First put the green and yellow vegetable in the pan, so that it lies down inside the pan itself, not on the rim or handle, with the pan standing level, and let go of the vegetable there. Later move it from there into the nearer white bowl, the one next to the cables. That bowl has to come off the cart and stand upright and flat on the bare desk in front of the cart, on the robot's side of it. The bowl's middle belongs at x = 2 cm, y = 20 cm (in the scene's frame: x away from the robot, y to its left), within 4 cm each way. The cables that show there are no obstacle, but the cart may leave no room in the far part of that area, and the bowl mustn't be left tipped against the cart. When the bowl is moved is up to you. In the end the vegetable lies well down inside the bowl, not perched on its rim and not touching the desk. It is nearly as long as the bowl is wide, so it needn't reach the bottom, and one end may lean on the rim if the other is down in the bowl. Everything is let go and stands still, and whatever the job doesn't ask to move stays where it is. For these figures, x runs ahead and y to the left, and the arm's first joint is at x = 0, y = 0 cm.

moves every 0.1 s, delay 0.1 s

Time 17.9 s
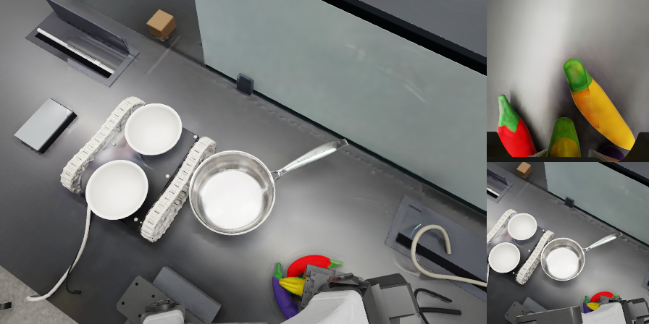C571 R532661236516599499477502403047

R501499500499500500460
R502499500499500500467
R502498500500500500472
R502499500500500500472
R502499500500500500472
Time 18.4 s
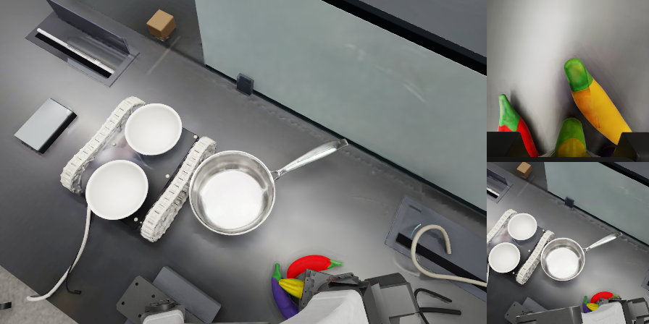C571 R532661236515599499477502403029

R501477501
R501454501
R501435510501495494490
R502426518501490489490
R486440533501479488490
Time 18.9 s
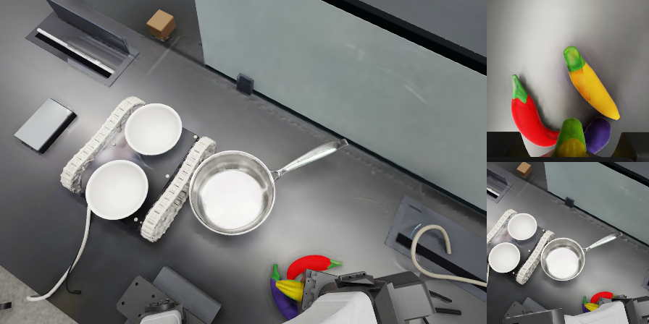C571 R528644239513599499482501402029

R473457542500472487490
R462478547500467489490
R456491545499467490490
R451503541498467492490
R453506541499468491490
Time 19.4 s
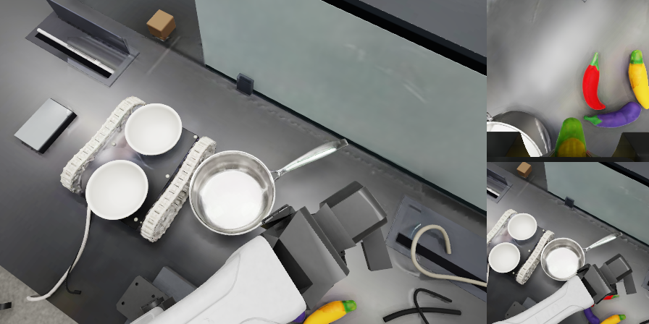C571 R513631260527595513530505405029

R455505541501468490490
R456504541502468490490
R461505535501472492490
R466505529501476493490
R481507513499486495490
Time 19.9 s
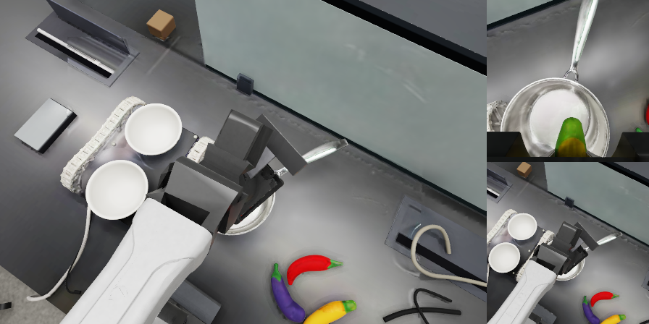C571 R494630280528590534570505429029

R493508501497494497490
R501509493496499498490
R503509493497501498490
R503509493497501498490
R503509493497501499490
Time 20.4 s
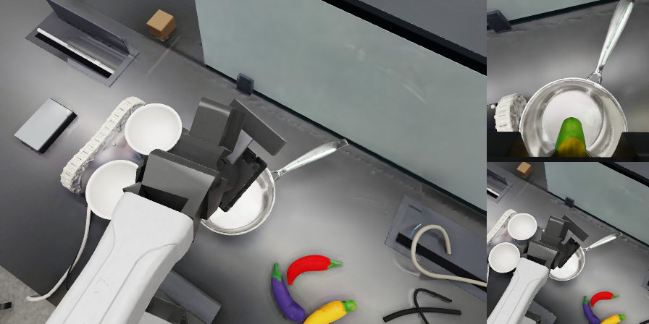C571 R491630282528589536574504433029

R502507494
R501504497
R501503498
hold
hold
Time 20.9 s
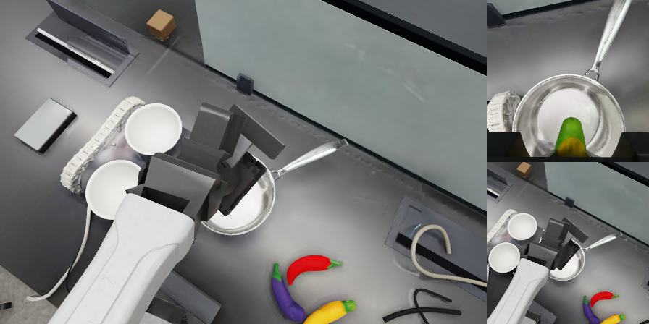C571 R491632280528590534575502433029

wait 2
R507521507
R514542514
R512564509496500502490
R504574500494500503490
R498561495495499503490
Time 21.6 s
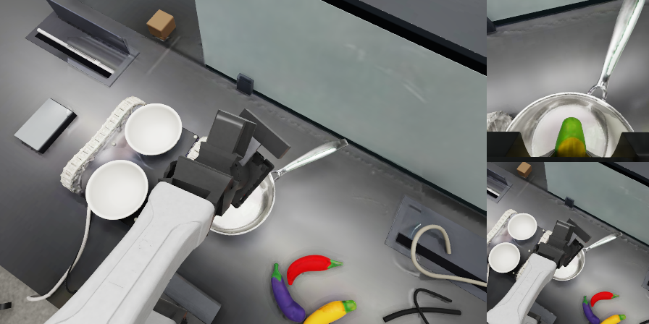C571 R497649286531588536574502432029

R496547494496499503490
R497525497498499502490
R497512498
R498504499
R498502501
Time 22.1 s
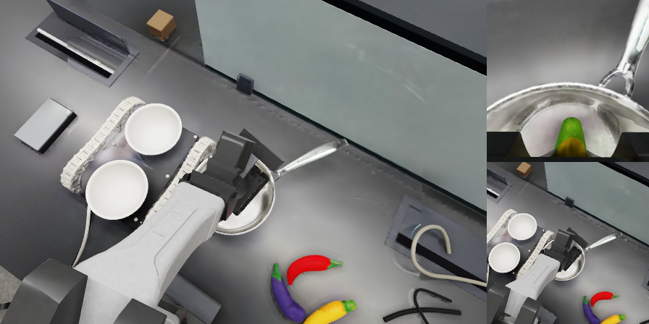C571 R496660285530589534574501433029

R498502500
R498502500
R498502501
R498502501
hold
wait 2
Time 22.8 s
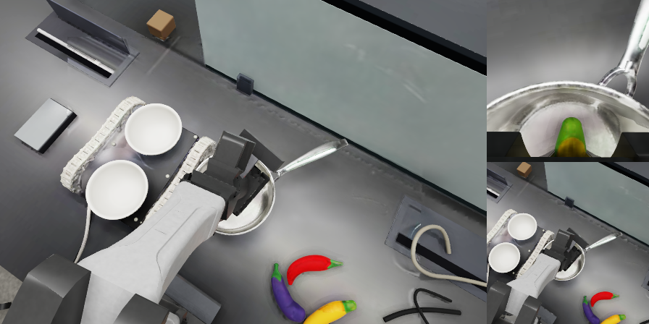C571 R496661284529590533574500433029

R500499501500500501522
R500499501500500501522
R501499501500500500521
R501499501
R501499501
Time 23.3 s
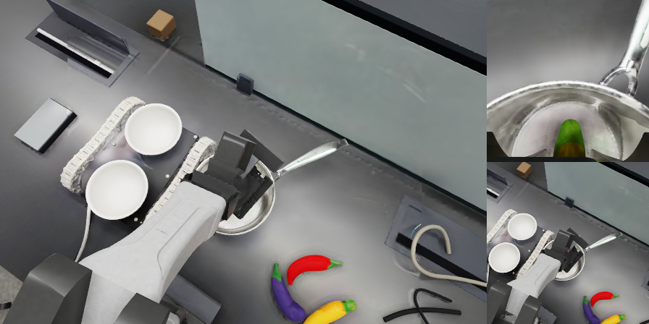C571 R496661284529590533574501433050

R501499501
R501498502
R501476502
R501453502
R500428509505498498500
R500413517509496495500
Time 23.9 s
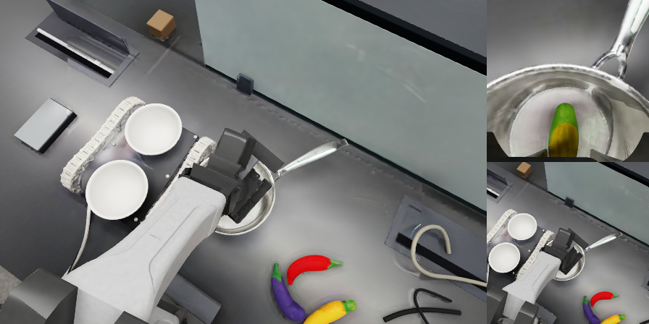C571 R494652280525593525574498433050

R482430511507485494500
R463453503504475494500
R450476493499468494495
R449485490498467493495
R450490488499467491500
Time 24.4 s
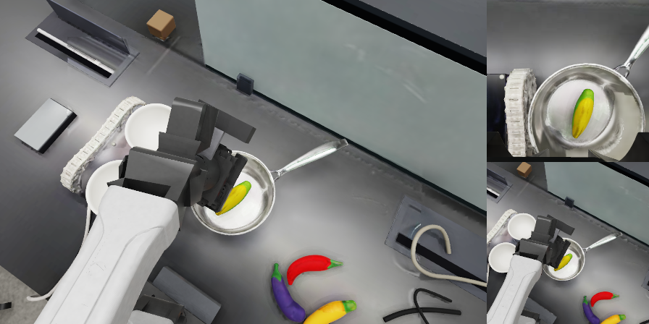C571 R479633280519592535592496460044

R451495484498467490500
R453498481498468489500
R454500480498469489500
R455499481500470489494
R456499481501470489494
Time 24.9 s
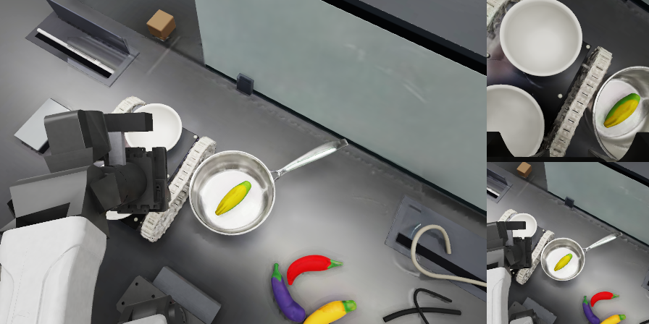C571 R455630274509591539598486511041

R456498482502471489500
R456497484504471489500
R458496488505472490500
R458494491506474491500
R474492498506484495500
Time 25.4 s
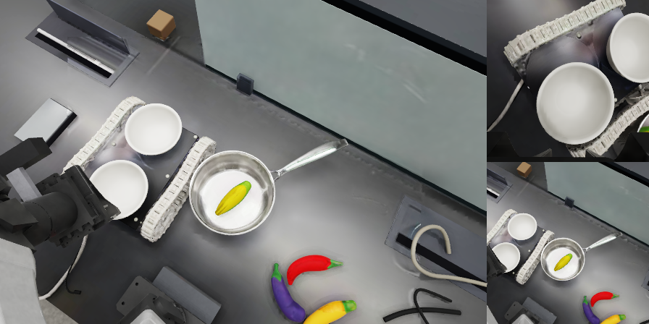C571 R436631265501591542581475553040

R488492503505493497500
R498493506505499499500
R499493506505500499500
R499494505504500500500
R499494505504500500500
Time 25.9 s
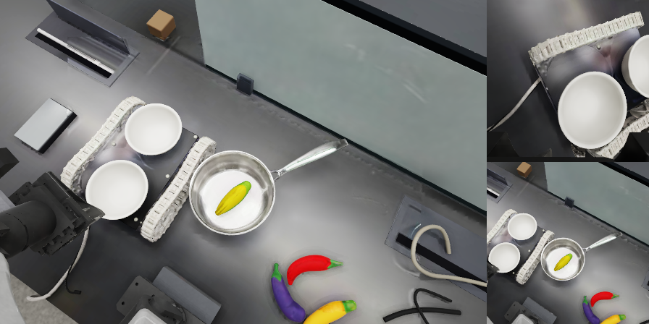C571 R434631265501590544577471557040

R498495504503500500500
R498496503
R499497502
R499499501
hold
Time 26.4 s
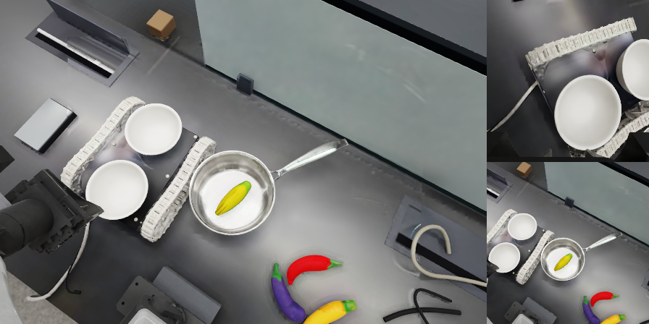C571 R433629266501589546577470557040

hold
R491510508
R484520515
R486531517
R495537513497500498500
R503535507497500498500
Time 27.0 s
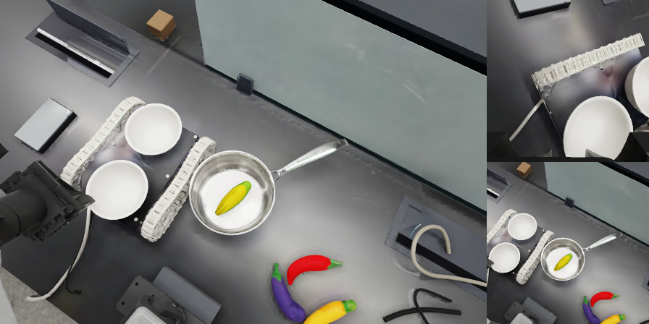C571 R425635274496586550578471556040

R512536499495500495500
R514528493494500495500
R513521492494500496500
R511516492495500497500
R510515492495500497500
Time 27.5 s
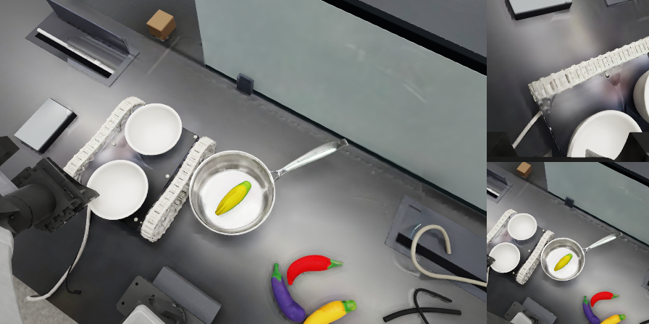C571 R425640276498586550577470556040

R510515491494500497500
R510515491494501497500
R508512492495500498500
R505507494497500499500
R502503497
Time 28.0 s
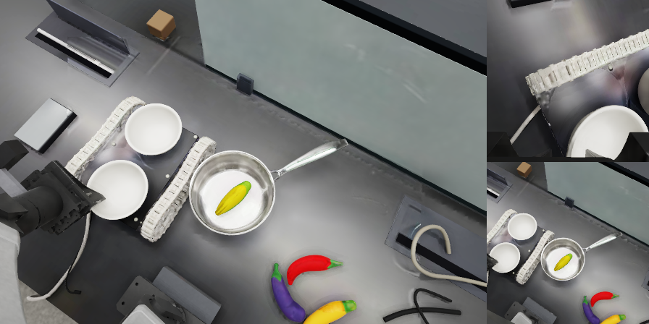C571 R428643274500589546577470557040

hold
hold
hold
R500500500500500500460
R500500500500500500460
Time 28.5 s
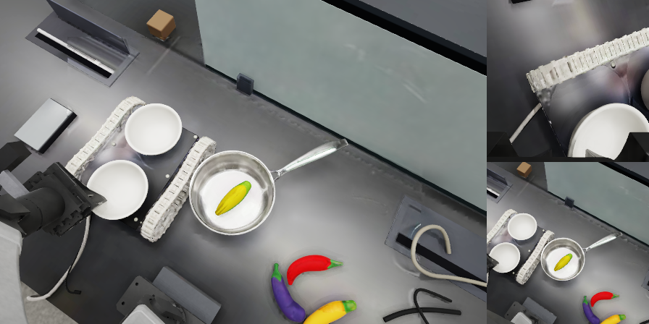C571 R428643274500589546577471557023

R500500500500500500477
R500500500500500500495
R501500500500500500495
R500500500500500500495
R494486486
R487473472
R474477455502501502495
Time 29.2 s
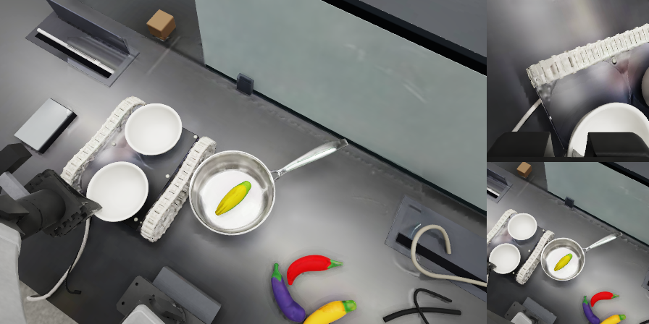C571 R430643267506592540573469561005

R458481452508503508495
R457496449509506510495
R461509448508509509495
R471529466507510508495
R482545481506510506495
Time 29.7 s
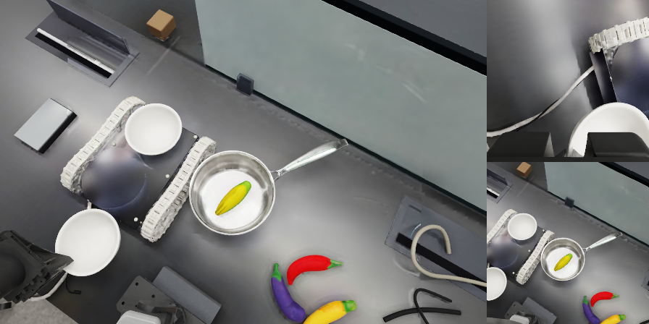C571 R417646244500591542571470564005

R494542496505509504495
R504534502504506500495
R501516504504503501495
R498505505505502502495
R498500504504502501495
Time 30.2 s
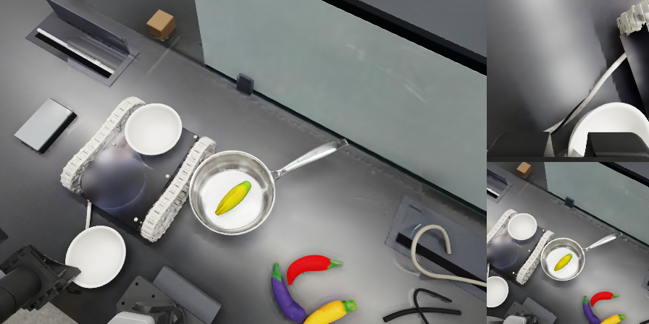C571 R416659242501590543576471558005

R498500504504501501495
R498499503503501501495
R498499503503501501495
R498499503503501501495
R498500502
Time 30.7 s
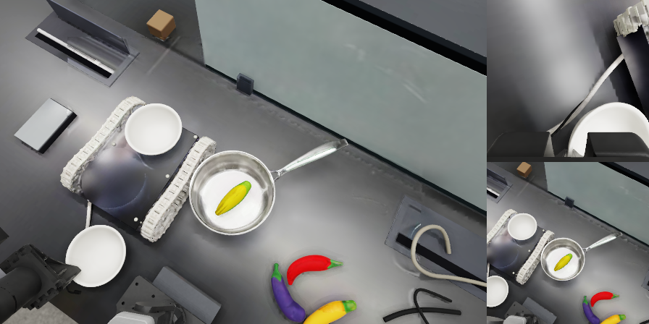C571 R416659243501589545577470557005

hold
hold
hold
hold
R500500500500500500531
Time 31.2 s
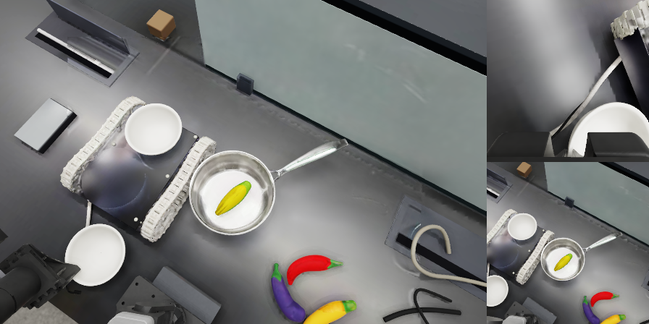C571 R415659243501588547577470556005

R500500500500500500531
R500500499500500500525
hold
hold
hold
